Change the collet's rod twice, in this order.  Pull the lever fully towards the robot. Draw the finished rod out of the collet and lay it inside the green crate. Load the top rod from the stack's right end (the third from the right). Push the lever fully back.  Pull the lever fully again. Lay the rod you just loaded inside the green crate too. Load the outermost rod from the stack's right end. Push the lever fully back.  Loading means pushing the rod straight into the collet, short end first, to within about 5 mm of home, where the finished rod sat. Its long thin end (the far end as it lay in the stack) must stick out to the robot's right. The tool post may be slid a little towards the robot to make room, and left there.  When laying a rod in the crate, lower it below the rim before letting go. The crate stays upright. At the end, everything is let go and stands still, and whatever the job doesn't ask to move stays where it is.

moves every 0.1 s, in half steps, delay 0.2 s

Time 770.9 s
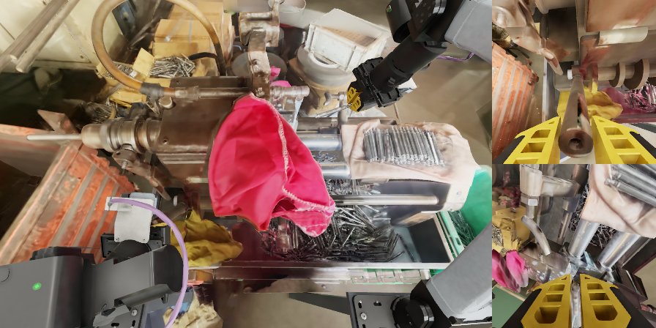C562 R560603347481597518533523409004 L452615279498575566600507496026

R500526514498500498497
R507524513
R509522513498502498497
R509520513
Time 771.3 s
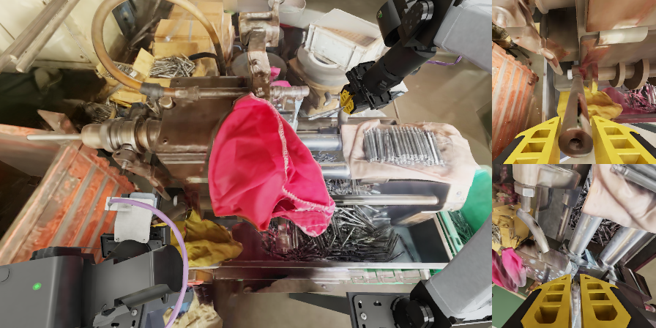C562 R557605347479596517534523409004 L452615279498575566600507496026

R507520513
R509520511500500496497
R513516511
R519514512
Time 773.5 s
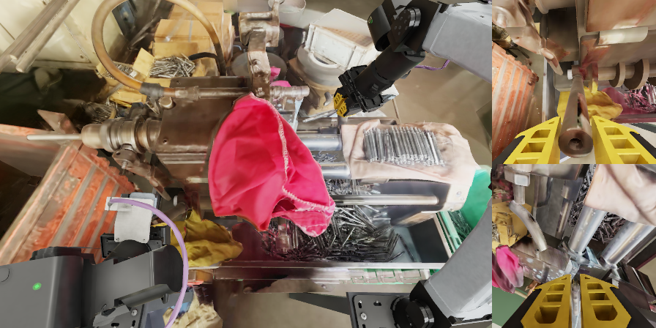C562 R555608347478596515534522409004 L452615279498575566600507496026

R521508510
R521508510
R521508510
R521506510
R521506510
R521506510
R521506510
R521506510
R521506510
R521506510
R521506510
R519504508
R515500508
R515498508
R513496506
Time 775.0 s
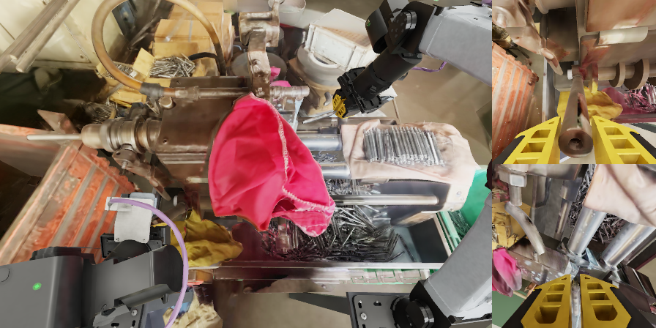C562 R555609348478596515534522408004 L452615279498575566600507496026

R513496506
R513496506
R511496505
R511496505
R511496505
R511496505
R511496505
R511496505
R509496505
R508496505
R504496504
R502496504
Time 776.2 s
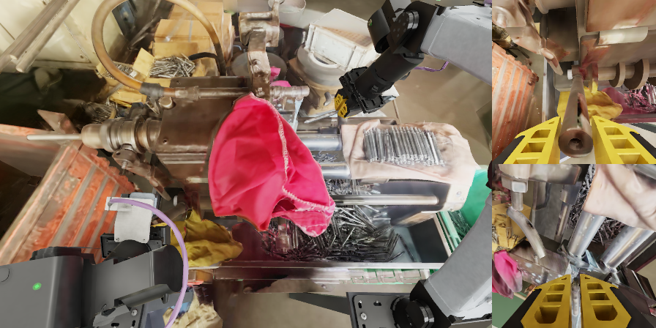C562 R556609348479597515534522408004 L452615279498575566600507496026

R500496504
R500496504
R500496504
R500496504
R500496504
R500496502
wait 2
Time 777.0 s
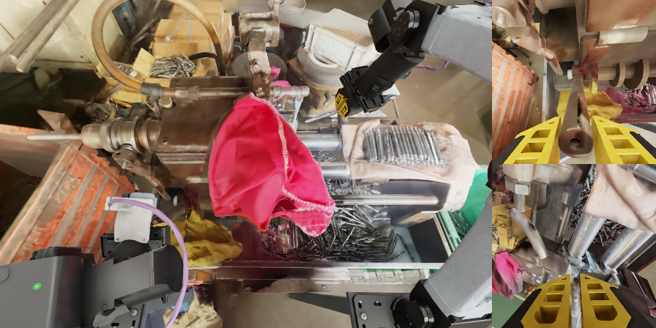C562 R556609348479597516534522409004 L452615279498575566600507496026

hold
R484512498496500504497
R470524497493498505497
R458534495491498507497
R453534493491498509497
R456524493493498509497
R459520491493500509497
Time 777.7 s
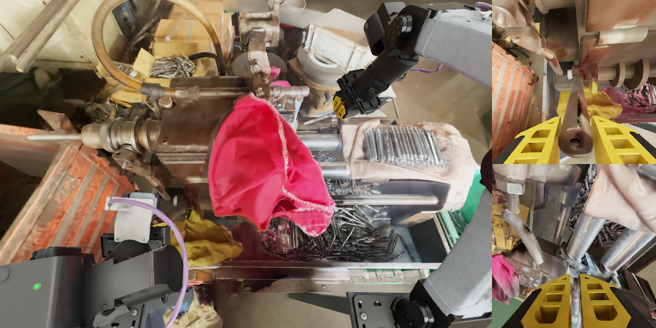C562 R555613349479597513535520408004 L452615279498575566600507496026

R461520488493500511497
R461520488493500511497
R459522485493500511497
R460524481491500511497
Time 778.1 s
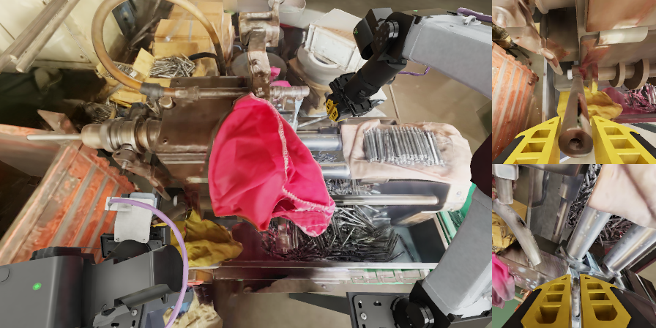C562 R552614349479597512536520409004 L452615279498575566600507496026

R462526480489500511497
R464526476487500511497
R466526476487502511497
R468524476489502511497
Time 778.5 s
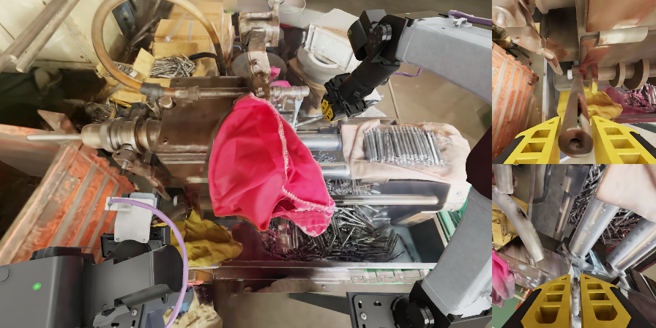C562 R549616350478597512537520409004 L452615279498575566600507496026

R470520477489502511497
R472520477489500511497
R474516479489500509497
R476516479489500509497
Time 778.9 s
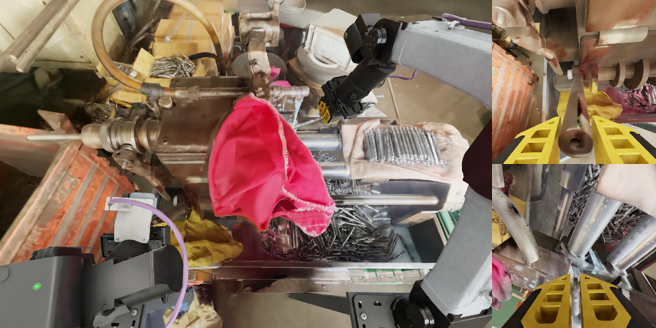C562 R548617349477597512536520409004 L452615279498575566600507496026

R476516479491500509497
R476512479491500509497
R476512479491500509497
R476512477491500509497
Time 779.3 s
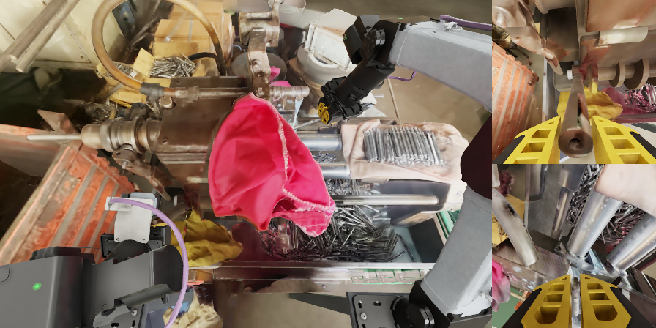C562 R548617349477597511536519409004 L452615279498575566600507496026

R476512477491500509497
R476512477491500509497
R476512477491500509497
R476512477491500509497
R480508482491500507497
R487502489495502506497
R494500495
R498500496
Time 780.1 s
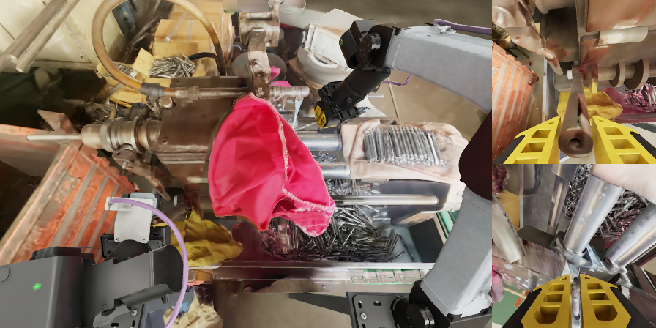C562 R546619347474596508536518408004 L452615279498575566600507496026

hold
hold
hold
hold
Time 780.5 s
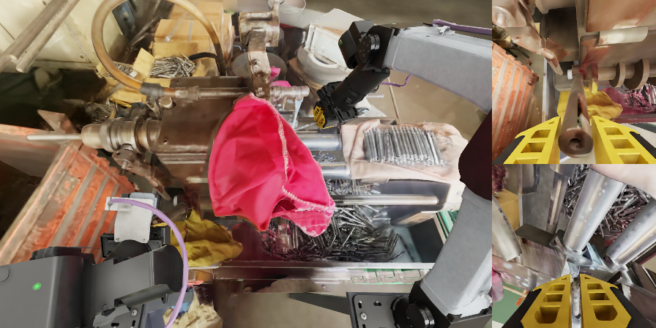C562 R545619347473596507535517408004 L452615279498575566600507496026

R494494495500498500497
R487490494
R483490494500494500497
R479490494502494500497
R482490496502494500497
R486490496502494500497
R486490496502494500497
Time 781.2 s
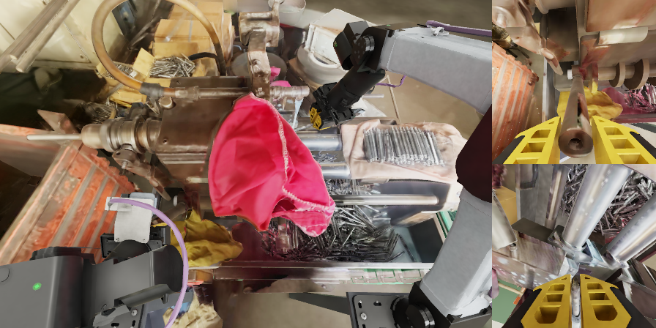C562 R543619346473596507537517409004 L452615279498575566600507496026

R482490496504492500497
R480490496504492500497
R478490496502490500497
R481492494502492500497
R480496496502494500497
R480496496
R480496496
R481496494
R481496492
R481496494
R481496494
R481496492
R481496492
R481496492
R481496494
R481496494
R481496494
R481494494
